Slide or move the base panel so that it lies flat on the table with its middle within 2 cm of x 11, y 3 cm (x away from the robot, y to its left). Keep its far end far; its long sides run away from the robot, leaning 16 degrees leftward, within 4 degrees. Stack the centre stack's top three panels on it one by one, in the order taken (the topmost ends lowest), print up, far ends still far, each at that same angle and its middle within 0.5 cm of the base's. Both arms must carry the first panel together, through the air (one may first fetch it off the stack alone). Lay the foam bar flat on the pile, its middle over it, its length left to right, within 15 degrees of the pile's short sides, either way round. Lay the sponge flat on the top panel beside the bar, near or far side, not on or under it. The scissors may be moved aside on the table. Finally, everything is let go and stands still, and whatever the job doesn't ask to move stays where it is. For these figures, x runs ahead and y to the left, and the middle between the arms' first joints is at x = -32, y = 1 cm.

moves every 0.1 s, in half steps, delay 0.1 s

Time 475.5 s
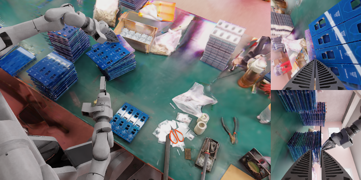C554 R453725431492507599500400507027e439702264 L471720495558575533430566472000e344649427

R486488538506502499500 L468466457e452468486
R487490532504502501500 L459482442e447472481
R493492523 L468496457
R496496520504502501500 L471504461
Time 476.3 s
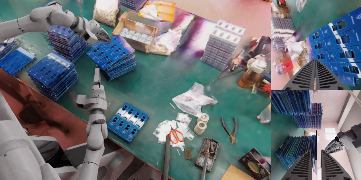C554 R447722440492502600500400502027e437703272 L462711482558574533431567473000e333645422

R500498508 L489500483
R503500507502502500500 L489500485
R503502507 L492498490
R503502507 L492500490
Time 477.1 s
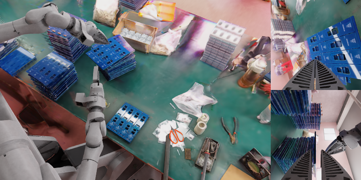C554 R445721443492500600500400500027e436702275 L460709477558574533430566472000e330646419

R506504501
R508504502
R506504501
R506504501
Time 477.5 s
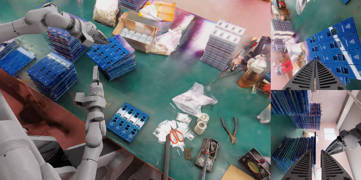C554 R445721443492500600500400500027e436702275 L460709477558574533431566472000e329647419

R504502501
hold
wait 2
R505502524 L482498476502504490514
R509504547500498500500 L465496452502510478507
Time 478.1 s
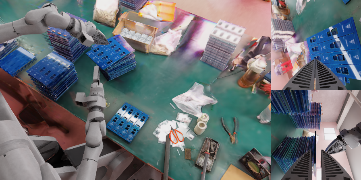C554 R446722444493501600500400501027e436702277 L459706478561571535433570473001e326648416

R508498538 L468524446499512487505
R503492537 L465532442496512489500
R497494544 L465504442502512480500
R499492535 L470514449499510485500
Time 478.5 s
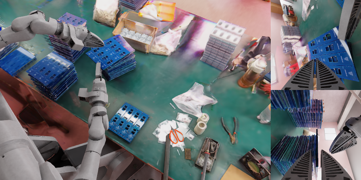C554 R448723453492501600500400501027e438702284 L452706468572562531441578480004e315655403

R499492514502498500483 L468516446499510485506
R497498504502500500483 L465500444502512478506
R496500501502500500492 L471510451499510485500e464500446
R498500500502500500491 L469508453499510485505e468492448
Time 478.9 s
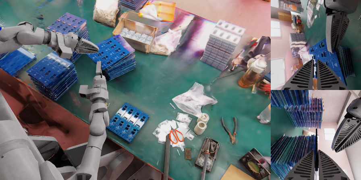C554 R447722455492500600500400500009e438701287 L446707459581553526449585484008e307659390

R500500498500500500491 L465500444502512480505
R500500500500500500492 L470508455500510488500
R500480500500500500493 L468506455501510486505
R500462498500500500493 L462496445504512478505
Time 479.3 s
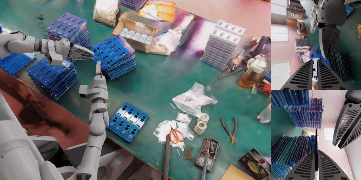C554 R447721455492501600499400500008e438701287 L441706451588543521459590490013e302658380

R501468496 L468504457501508486500
R513476478502496502493 L477506465499508485505
R525474458500492502493 L477502461502512478505
R534480444500488500493 L479508463503514476506
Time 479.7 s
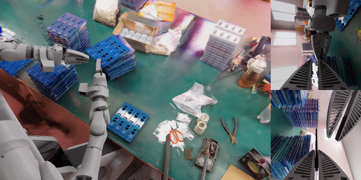C554 R450715452490500599499400500008e441702283 L435707442594530516470595494018e301660374

R533490437500486500493 L487508473501514476505e516524503
R527496448500488500493 L495502483500510482500e514518511
R527492448500488500493 L499504485501510484505
R533488441500488500493 L501504486504512480505
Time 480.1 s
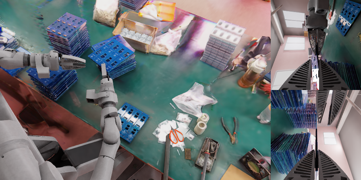C554 R456714441482501598500400501008e449702276 L433709438598517509483598497023e304665374

R530490451502490500493 L500502490502510482500
R527490450502490500493 L502500492500510482505e517510534
R534490442500488500493 L502504488502512478500e519504547
R530490451500490500493 L499506494503510484500
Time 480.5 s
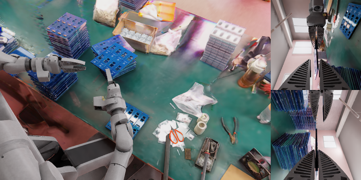C554 R463712430475501597500400501008e457701270 L433711435600504501496600500028e308669378

R528490453500488500493 L530498502502504492500
R531488447502488500493 L561494502
R535492450502490500493 L567490504e518510522
R519496465 L566490497e517508518
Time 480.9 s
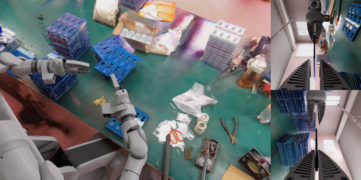C554 R469711421468500595499400500008e465698266 L441712435600501499499600500028e312672383

R509496477 L569494492
R503494486 L548490494
R499492485 L540490494
R499490484 L547494489
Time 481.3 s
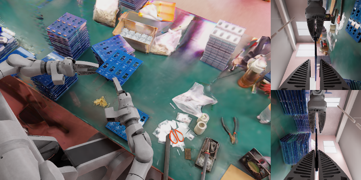C554 R471712418467501595499400500008e467697263 L452712433600501499499600500028e315674384

R500492480 L536492485500500498481
R500494480 L515490487500500498481
R500494480 L505496485498500498481
R500496480 L504496482498500498492
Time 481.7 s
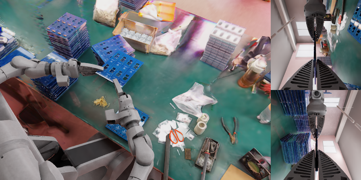C554 R471711415467500595499400500008e467697260 L456711430600501499499600501007e316676382

R505498456 L508496461500498500493
R510498433 L513498437500498500493
R508504432 L511504437
R507520438498498502493 L510520443e492502472
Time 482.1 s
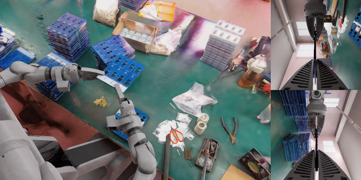C554 R474711405467500595499400500008e467695253 L459711420600501500499600501007e314678376

R506536440 L511536445498500500493e497504477
R505536448497498504493 L508538453
R504542452495498505493 L509542457493500503493
R506548452493498507493 L509550457491500506493
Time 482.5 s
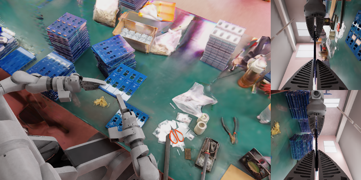C554 R476718395467501594500400502008e468693247 L461719410600501500499600499007e314679372

R502544460493498507493 L507546465491500504493
R502548462493498505493 L507548467493500505493
R504554460493500505493 L507556465493498505493
R503546466495500505493 L506548471495498503493
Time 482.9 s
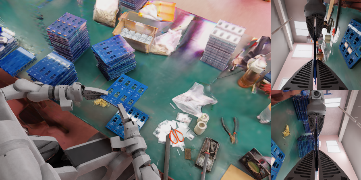C554 R478728388467505594503400507008e468692245 L462729403600505500495600493007e316681369

R503548466494500507493 L506550473493500503493e510508502
R504554462493498507493 L508556469493500503493e513510505
R503546468495498505493 L507548475495500503493
R503546468495498505493 L507548475495500503493
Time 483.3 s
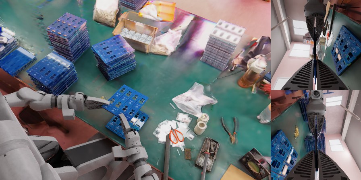C554 R479739381467508594507401511008e468692245 L463740396600508499492599489007e318684368

R505552464495500505493 L508554471493500503493
R504544470495500505493 L509546477495498503493
R505536476495500503493 L508538483495498503493
R504532478495500503493 L508534483
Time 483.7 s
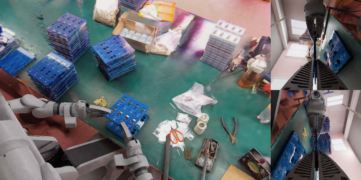C554 R480749375467511594509402515008e468692246 L465750390599510499490598485007e322686367

R504530480 L507530485496500501493
R503522484497498504493 L506524491
R502516488 L504518493
R502512490 L503514495498498502493
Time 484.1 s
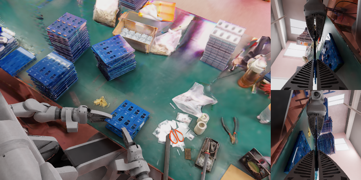C554 R481754372466513593510402517008e469692248 L466756387599511498489598483007e324688366

R501506494 L502506500
R500506498 L502506502
R498508500 L501508504
R500508500 L501508504e507502514
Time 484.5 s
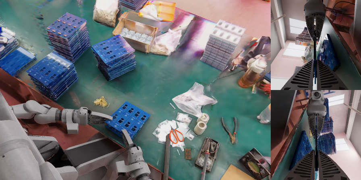C554 R481756371466513593511402518008e470693249 L466758386599512499487598482007e325689366

R500506502 L501506506
R500506502 L501508506
R500508502 L501508504
R500504500 L501504504
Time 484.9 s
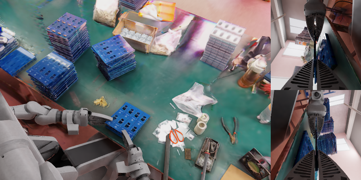C554 R481758371466513593511402517008e470693251 L466759386599512499488598482007e325689368

L501502504
hold
hold
L497500504500500498523
L493500503500500498523
